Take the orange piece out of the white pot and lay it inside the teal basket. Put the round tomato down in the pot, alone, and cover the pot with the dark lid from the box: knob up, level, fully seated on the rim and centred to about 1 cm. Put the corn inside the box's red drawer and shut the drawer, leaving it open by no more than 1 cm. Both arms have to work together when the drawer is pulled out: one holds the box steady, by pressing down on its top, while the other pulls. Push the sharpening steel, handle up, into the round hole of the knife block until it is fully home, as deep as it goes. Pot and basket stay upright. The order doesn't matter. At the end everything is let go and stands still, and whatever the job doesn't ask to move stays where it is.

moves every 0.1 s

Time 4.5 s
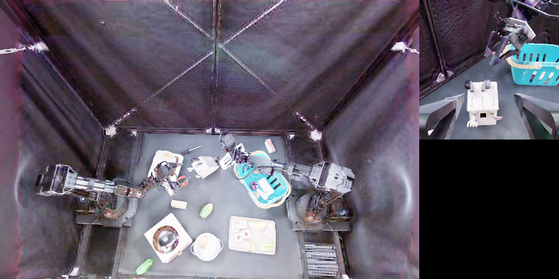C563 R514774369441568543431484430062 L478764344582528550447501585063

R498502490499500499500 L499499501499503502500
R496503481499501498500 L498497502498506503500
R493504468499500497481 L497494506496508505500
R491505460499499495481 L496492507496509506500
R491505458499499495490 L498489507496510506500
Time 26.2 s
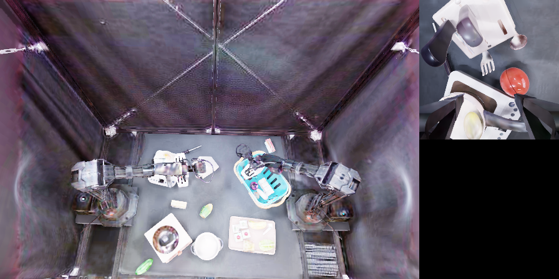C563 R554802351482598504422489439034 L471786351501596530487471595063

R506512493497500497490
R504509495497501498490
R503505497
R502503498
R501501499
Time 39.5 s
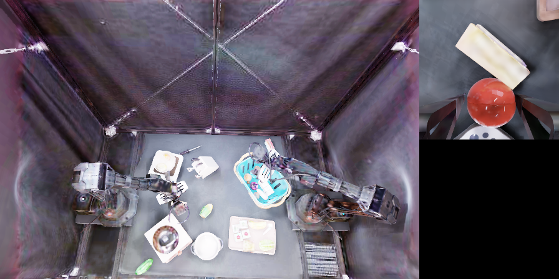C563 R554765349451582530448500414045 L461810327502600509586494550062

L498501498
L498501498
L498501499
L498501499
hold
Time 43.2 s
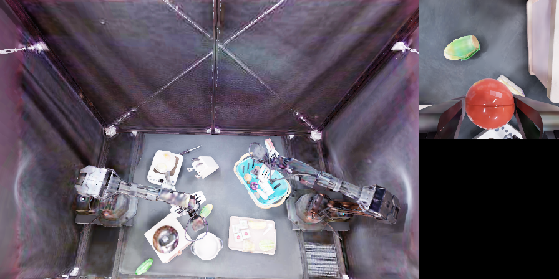C563 R554765349451582530448500414045 L482784307501600509586494550049

L517494470
L519494462
L514495472
L515498473
L518499470
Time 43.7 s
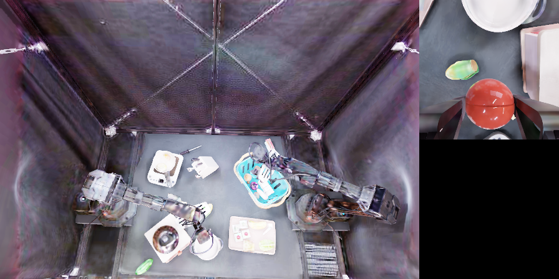C563 R554765349451582530448500414045 L488783295501600510586494551049

L520500462
L514499471
L514501471
L517503469
L520505463
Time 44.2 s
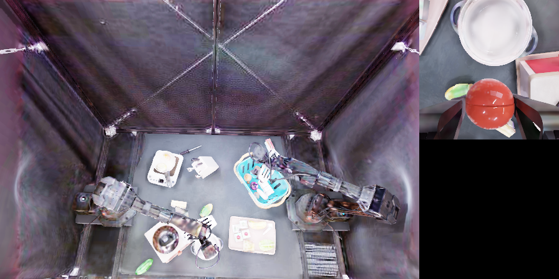C563 R554765349451582530448500414045 L493785282501600510586494551049

L514502471
L514506472
L516511471
L515510474
L512517477
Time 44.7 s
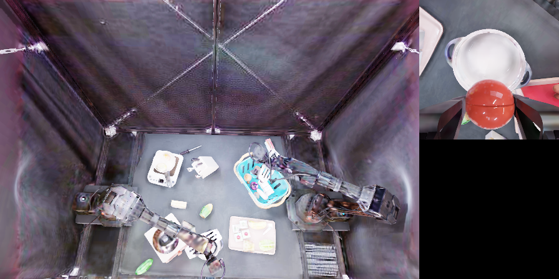C563 R554765349451582530448500414045 L498790270501600510586495550049

L511522481
L510517488
L508515493
L507515496
L506516498
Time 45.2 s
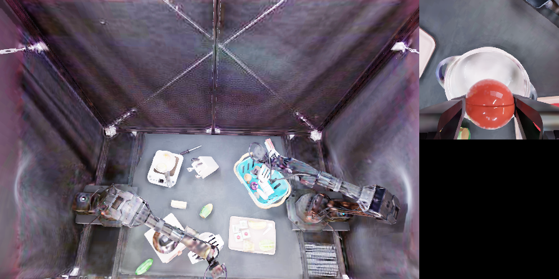C563 R554765349451582530448500414045 L500799266501600509586494550049

L503515500
L502512500
L501511501
L501509501
L502508501
